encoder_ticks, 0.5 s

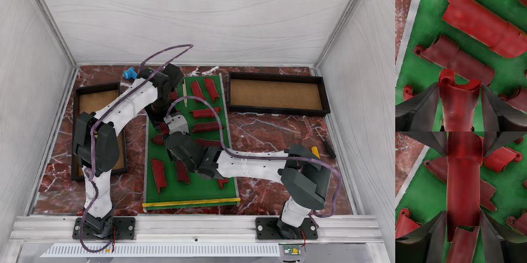R joints 65 96 61 1 32 20, 260 74 128, 77 42 -48, 48 -88 0, 35. L joints -30 114 103 -72 -11 -58, 338 114 123, 19 10 -98, 47 -88 0, 41. Camera -182 6 952, 51 -1 -86, 0 -100 1
2793,3144,2739,2062,2410,2271,35,1701,3345,3216,1227,1925,1392,41

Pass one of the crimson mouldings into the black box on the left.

2793,3139,2735,2062,2410,2271,64,1701,3345,3216,1227,1925,1392,16
